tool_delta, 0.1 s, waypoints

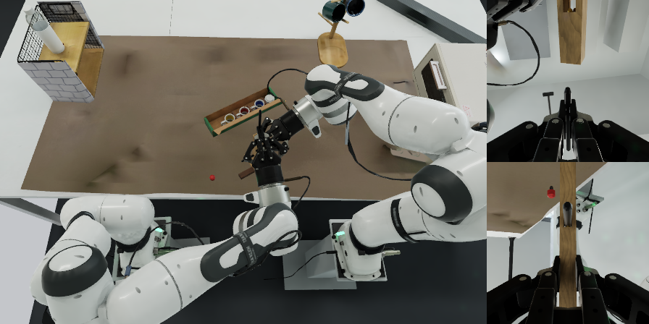R 49 889 447, -80 41 -44, 48 -1 -88, 19. L 48 754 432, -19 -22 96, -98 0 -19, 7. Camera 1079, 0 92 40, 100 0 0

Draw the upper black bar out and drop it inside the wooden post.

R503501500500501500482 L511504506500488499494
